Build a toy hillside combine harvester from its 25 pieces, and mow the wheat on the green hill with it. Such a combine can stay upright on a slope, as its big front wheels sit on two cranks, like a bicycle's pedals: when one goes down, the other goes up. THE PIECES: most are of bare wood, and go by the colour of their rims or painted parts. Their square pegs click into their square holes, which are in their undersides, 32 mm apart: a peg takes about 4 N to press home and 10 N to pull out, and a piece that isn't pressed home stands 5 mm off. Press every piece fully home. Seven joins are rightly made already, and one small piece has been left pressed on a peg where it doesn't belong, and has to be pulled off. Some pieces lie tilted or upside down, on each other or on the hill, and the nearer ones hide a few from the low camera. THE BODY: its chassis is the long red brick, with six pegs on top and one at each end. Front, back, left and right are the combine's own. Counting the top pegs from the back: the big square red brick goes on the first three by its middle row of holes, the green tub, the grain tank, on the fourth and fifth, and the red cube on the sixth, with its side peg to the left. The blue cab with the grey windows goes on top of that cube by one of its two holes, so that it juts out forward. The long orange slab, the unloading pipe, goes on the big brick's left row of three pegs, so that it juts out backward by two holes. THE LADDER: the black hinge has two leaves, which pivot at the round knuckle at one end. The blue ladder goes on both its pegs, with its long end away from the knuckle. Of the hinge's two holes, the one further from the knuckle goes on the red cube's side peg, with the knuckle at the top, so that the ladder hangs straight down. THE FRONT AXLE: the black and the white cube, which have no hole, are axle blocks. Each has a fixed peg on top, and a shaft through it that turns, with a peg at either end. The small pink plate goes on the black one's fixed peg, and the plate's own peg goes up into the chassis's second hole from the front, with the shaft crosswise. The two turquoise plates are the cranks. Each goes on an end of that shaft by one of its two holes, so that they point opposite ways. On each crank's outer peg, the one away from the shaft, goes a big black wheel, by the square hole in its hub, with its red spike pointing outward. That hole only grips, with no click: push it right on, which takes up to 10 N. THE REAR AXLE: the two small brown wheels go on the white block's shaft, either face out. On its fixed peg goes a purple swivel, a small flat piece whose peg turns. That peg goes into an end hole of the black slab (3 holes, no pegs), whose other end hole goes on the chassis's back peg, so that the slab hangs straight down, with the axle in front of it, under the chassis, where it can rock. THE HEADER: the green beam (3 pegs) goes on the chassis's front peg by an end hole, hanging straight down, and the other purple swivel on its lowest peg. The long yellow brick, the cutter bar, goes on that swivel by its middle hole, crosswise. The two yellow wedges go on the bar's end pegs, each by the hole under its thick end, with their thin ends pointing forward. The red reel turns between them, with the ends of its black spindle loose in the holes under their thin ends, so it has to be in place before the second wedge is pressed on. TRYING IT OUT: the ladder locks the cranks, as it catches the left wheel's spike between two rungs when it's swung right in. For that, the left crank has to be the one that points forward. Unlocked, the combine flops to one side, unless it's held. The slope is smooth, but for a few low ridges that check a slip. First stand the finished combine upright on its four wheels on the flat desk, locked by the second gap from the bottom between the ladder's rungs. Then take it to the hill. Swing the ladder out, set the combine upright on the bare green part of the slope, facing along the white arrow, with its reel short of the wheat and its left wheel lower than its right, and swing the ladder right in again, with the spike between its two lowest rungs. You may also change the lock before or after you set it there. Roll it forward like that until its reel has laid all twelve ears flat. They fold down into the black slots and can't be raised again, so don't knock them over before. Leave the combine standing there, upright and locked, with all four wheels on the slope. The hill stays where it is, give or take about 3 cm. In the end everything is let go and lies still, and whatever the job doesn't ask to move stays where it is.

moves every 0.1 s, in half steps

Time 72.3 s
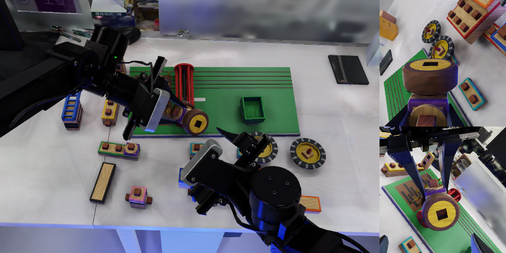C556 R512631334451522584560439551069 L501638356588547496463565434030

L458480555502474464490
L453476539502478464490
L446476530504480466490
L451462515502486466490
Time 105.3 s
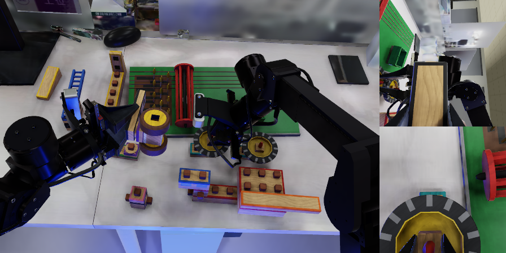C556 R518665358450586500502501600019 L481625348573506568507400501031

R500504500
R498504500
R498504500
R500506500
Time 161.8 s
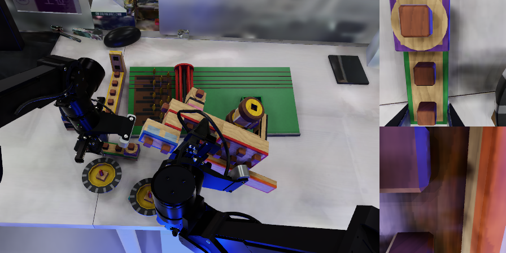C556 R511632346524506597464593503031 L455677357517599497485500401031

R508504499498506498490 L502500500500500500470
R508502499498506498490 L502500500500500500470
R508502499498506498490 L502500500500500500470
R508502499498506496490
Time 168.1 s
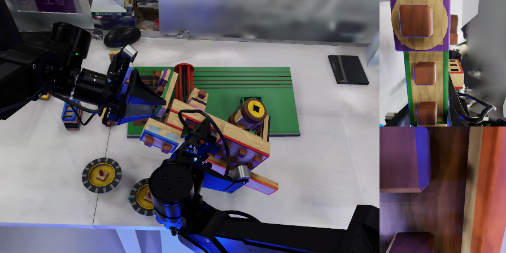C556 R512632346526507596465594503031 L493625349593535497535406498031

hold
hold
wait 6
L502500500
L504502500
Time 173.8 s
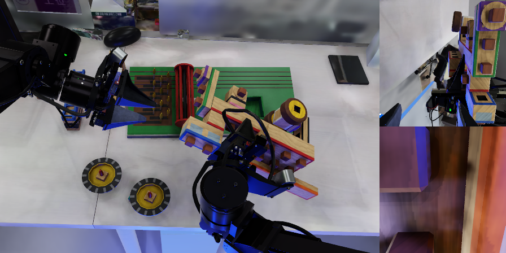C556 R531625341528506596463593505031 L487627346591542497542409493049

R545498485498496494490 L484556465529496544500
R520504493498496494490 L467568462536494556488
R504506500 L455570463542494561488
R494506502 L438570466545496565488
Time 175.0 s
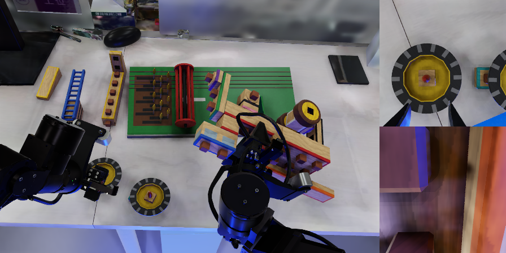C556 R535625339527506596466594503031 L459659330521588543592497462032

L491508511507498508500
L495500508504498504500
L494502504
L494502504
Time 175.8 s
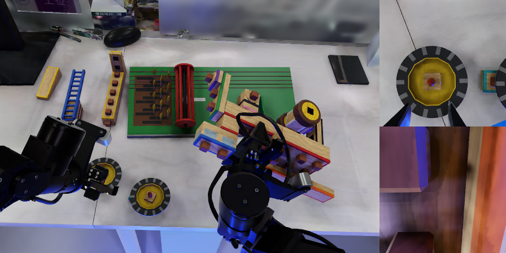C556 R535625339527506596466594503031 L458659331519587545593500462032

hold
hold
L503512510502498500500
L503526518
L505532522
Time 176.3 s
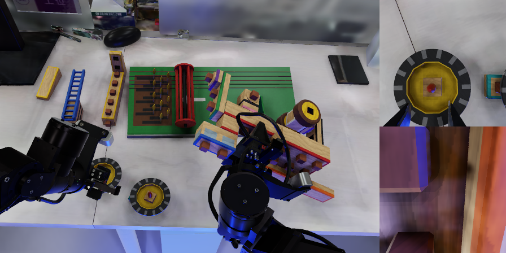C556 R535625339527506596466594503031 L458663333518587546593500463032

L507532522
L509526519
L507522516
L505514512
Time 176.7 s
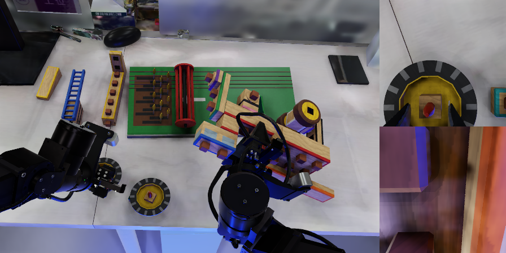C556 R535625339527506596466594503031 L460668336518587546593500463032

L503510508
L502506504
hold
hold
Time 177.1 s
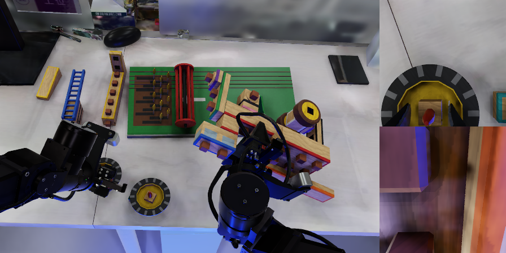C556 R535625339527506596466594503031 L460669337518587546593500463032

hold
L500500500500500500468
L500500500500500500468
L500500500500500500481
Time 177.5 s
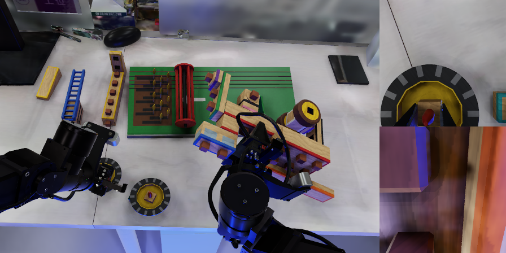C556 R535625339527506596466594503031 L460669337518587546593500463019

L500500500500500500481
L500500500500500500481
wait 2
L502484500
L502468502
L511446511504494498490
L519436517506490496490
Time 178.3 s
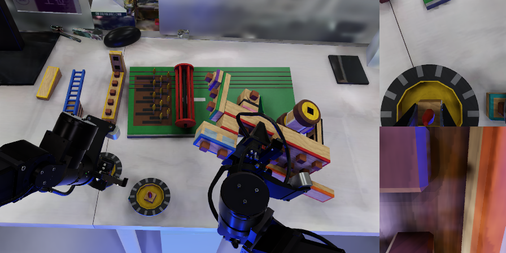C556 R535625339527506596466594503031 L461663338518586547593500464019

L527426520508484495490
L529420520508480495490
R490510503497500492490 L535408520510476495490
R480520503495498484490 L539402517510474495490
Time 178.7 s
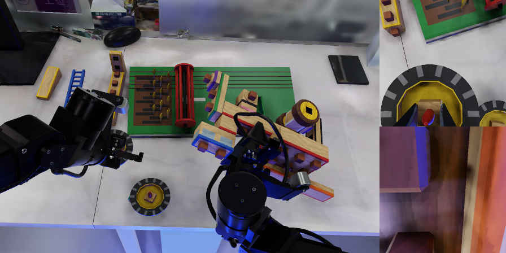C556 R534626340526507596469595502031 L469646343515582555597499475019

R470532504492498474490 L543390513512470495490
R466536504494500468490 L543384507514466495490
R462550503491500461490 L538380497516466495490
R460556501489500455490 L533380490516466497490
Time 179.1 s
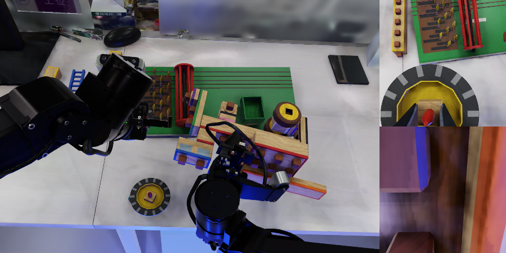C556 R526636341526507596492600495031 L479623344508576565600496492019

R441556494488492447490 L525386482516468499490
R425552487488484441490 L518392477516468501490
R400524471492466442490 L510402473516472501490
R385500462492452444490 L504410470516474503490
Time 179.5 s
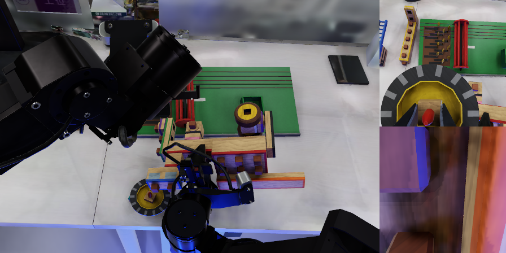C556 R510644338512507599530595489031 L486602340499568573600494507019

R374484450496444448490 L493446480510484503490
R374486443500442446490 L485482493504490504490
R381484430506444445490 L488496501502494504490
R382480422511444449490 L490494503504496502490
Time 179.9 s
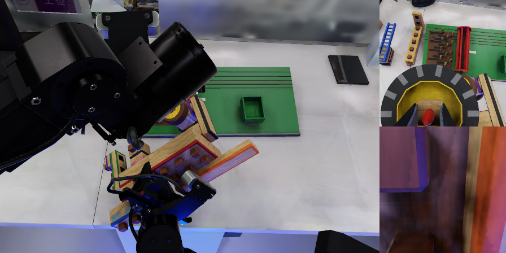C556 R486643326477510597561579507031 L486598338495567574599495512019

R388478411515444451490 L492492501
R391476405519442453490 L492492501
R404472418529454452490 L494492500
R411468436537466449490 L496494500
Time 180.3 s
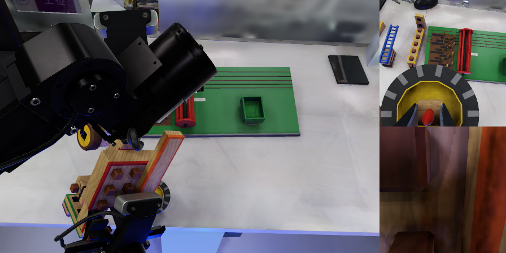C556 R465640310448511585576552539031 L485598339493566575599496513019

R435474482545492449490
R453482519548512447490
R471488540548528447490
R479486544547534451490
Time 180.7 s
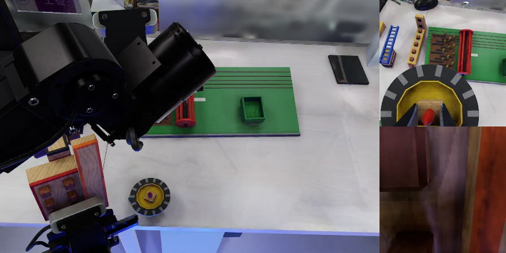C556 R454640312456505590590506544031 L485597339493566575599495513019

R485492539541534449490
R486500535536534445490
R492512531530536444490
R496520528524536444490
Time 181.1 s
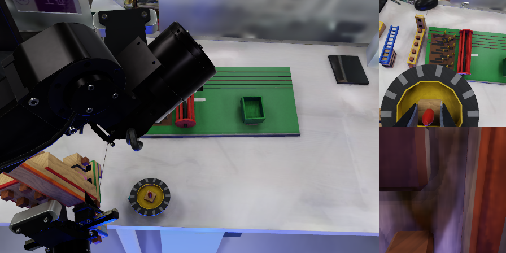C556 R451645319477497597590460520031 L485597339493566575599495513019

R502528524516536443490 L496514500494500504490
R503530520512536441490 L494528500491500509490
R509494515513522449490 L492550501483500513490
R515460513515506455490 L492566501477502516490
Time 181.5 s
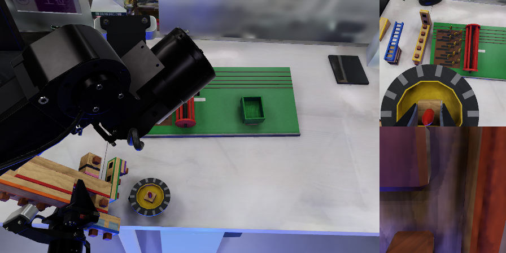C556 R452651323495495600567425500031 L483602339489569572599502514019

R515460509509498451490 L488584499471502518490
R514480505502494442490 L484592497469502520490
R508494499498492442490 L480598497469502520490
R506500500496492448490 L480598495471502520490
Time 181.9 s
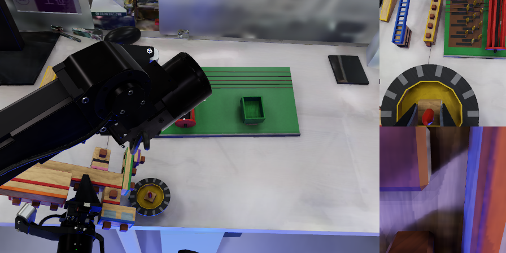C556 R456651324493498600532405500031 L479618339479578559598517513019

R502494498498494474490 L484588497477502514490
R498484498 L486578497483502509490
R496480498503494510490 L490562497486502505490
R496478498501496512490 L492548497490502503490
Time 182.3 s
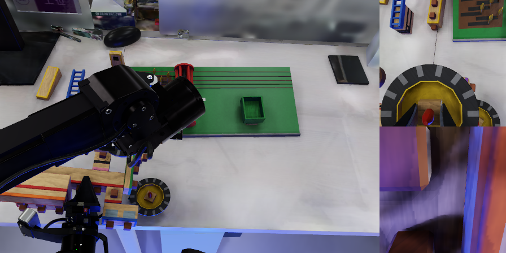C556 R456652324492500600520402502031 L475632338473581551596526510019

R498478498501496514490 L496528498494502500490
R498478498501496514490 L498516500
R498484498503496512490 L500510500
R498492500501498508490 L500510498
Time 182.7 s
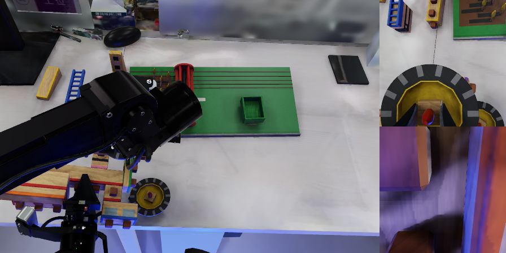C556 R456650324491499600525403501031 L475634339472582551596526510019

R500496500 L500510498
L500508498
L500506496
L500506496
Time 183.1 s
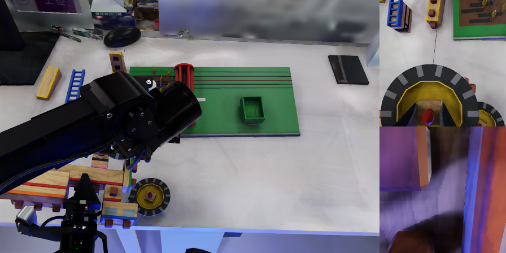C556 R456650324491499600526403502031 L474634339472582551596526510019

L500506496
L500504498
hold
hold
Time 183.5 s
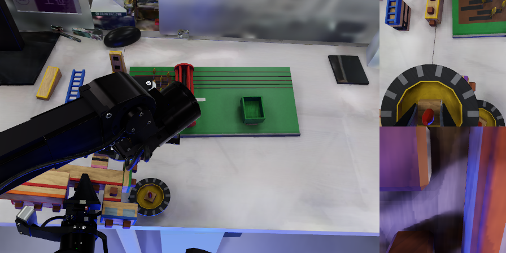C556 R456650324491499600526403502031 L474635338473582550596526509019

hold
L498504502
L498508502
L498508504
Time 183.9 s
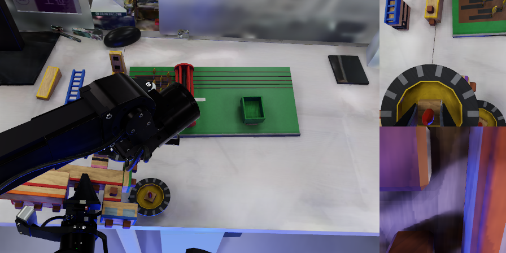C556 R456650324491499600526403502031 L474636338473583549596526509019

L498506504
hold
hold
hold
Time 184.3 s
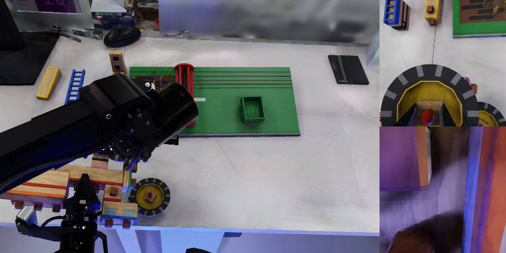C556 R456650324491499600526403502031 L474637339473583549596526509019

hold
L500502500
hold
L500504500
L498504500
L498504500
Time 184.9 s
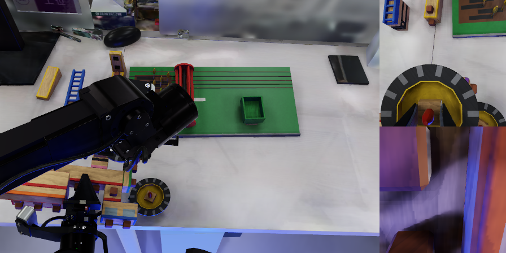C556 R456650324491499600525403502031 L474637339473583550596526509019

L498506500
L500506500
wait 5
L500502500
L498500500
L498500502
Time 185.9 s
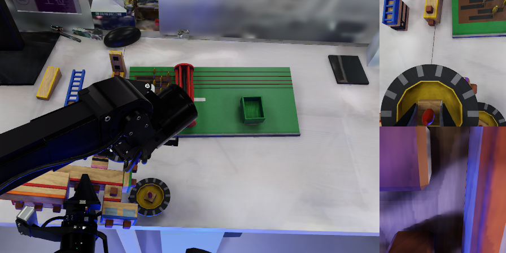C556 R456650324491500600525403502031 L474637339473582550596526509019

L496500502
L496502502
L496502502
hold
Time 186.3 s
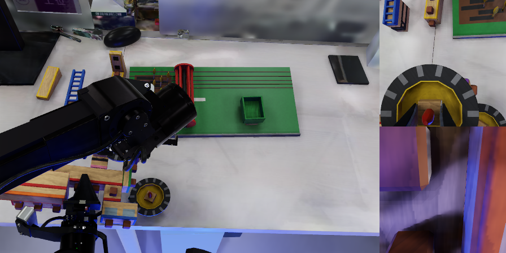C556 R456650324490500600525403502031 L473637339473582550596526509019

L498502500
L500502498
L500504498
L500502498
hold
hold
L500502498
L500502498
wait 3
L502496498
L504490500
L504484496498498500490
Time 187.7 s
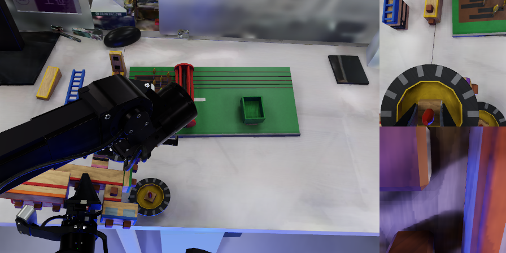C556 R456649324491499600528404501031 L474637339473583549596526509019

R498504500 L504478494500496502490
R496508500500498494490 L502482496
R496508500500498494490 L498492500
R496508500 L498496506
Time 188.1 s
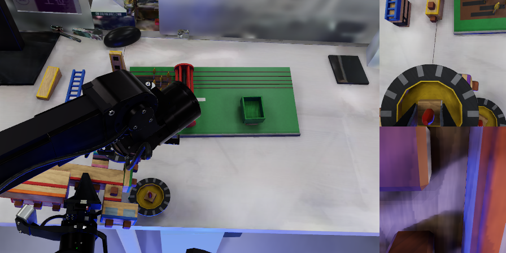C556 R456649324492499600527404501031 L474636338472584547596527510020

R496506500 L498496506
R496506500 L500494506
R496504500 L500494506
L500492506
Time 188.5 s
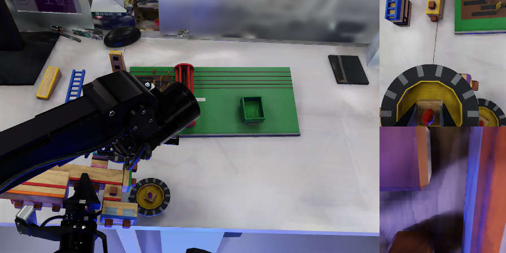C556 R456649324491499600526403501031 L474636338472584547596527510020

L500492506
L500492506
L500494504
L498494504
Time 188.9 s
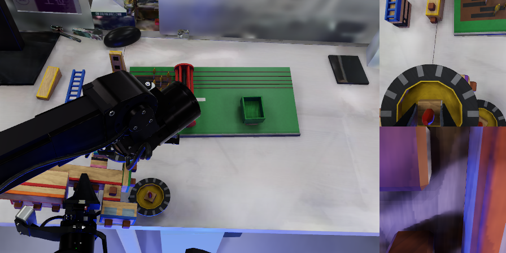C556 R456649324491499600526403501031 L474636338472583548596527510020

L500494504
L500496502
hold
hold
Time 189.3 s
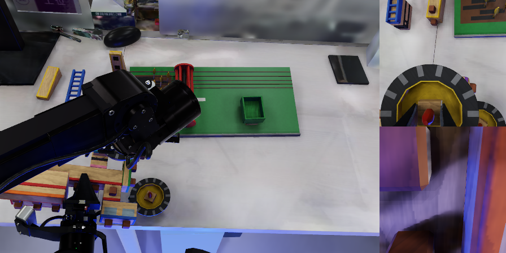C556 R456649324491499600526403501031 L474635339472583549596527510020

hold
L498502500
L496502502
L496504504
L496504504
L496504502
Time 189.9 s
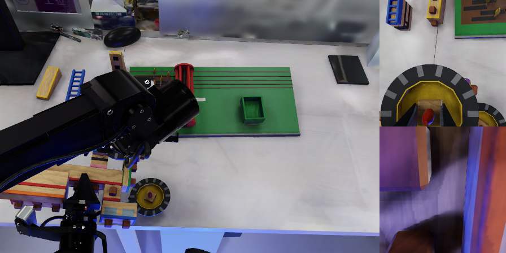C556 R456649324491499600526403501031 L473636339472583549596527510020

L498502500
hold
hold
L500504500
L500504500
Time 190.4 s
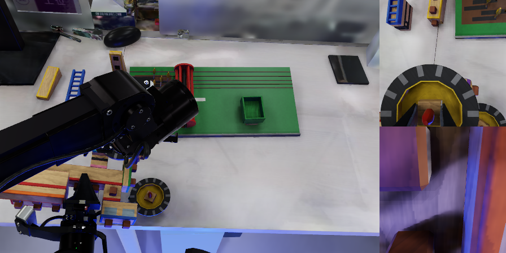C556 R456649324491499600526403501031 L473636339472583549596527510020

L498504500
L498506500
L500506498
L500506500
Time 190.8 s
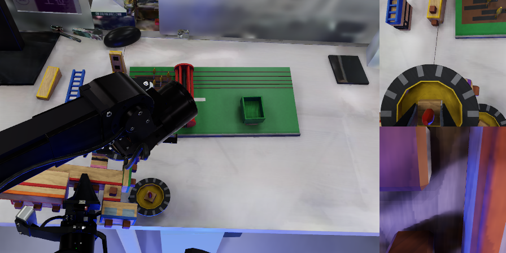C556 R456650324491499600526403501031 L473637339472583549596527510020

L500504500
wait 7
L502502498
L502502496
L504502496
L504502494
L504504494
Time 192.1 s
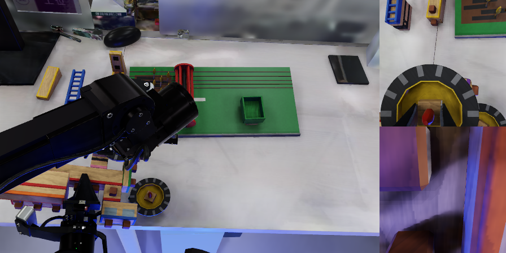C556 R456650324491499600526403501031 L473637339472583549596527510020

L502504496
hold
L500500500
L498500500
hold
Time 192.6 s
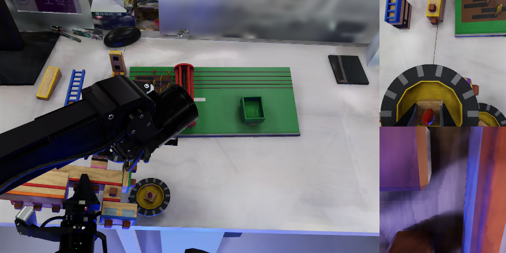C556 R456650324491499600526403501031 L473638339472583549596527510020

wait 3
L500502500
L498504500502502500490
R500494502500500502490 L498510498
R502488502500500504490 L498512496498500500490
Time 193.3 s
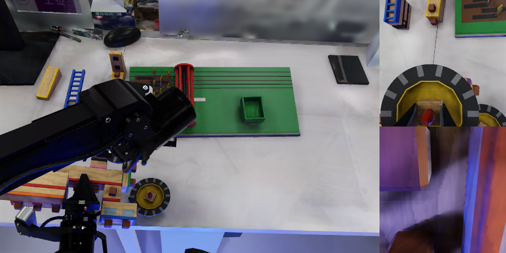C556 R456650324490499600525403502031 L473638339472582550596526510020

R502488502 L498512498
R504480502503502508490 L498514496
R504476502503502510490 L497520492494500502490
R504474502503504510490 L499518492494500502490
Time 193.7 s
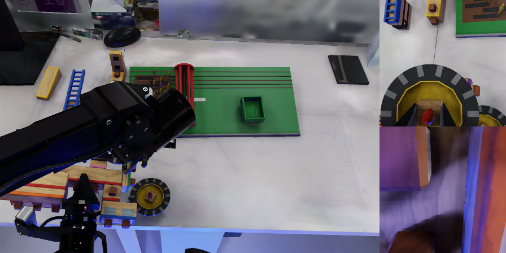C556 R456650324490499599526403502031 L472639339471582550596527510020

R504470504503504512490 L499518490492500501490
R506466504503504512490 L499520490490500501490
R506466504503504512490 L499522490490500501490
R506460504503504514490 L497524488488500501490
R506456504505504516490 L497526486488498501490
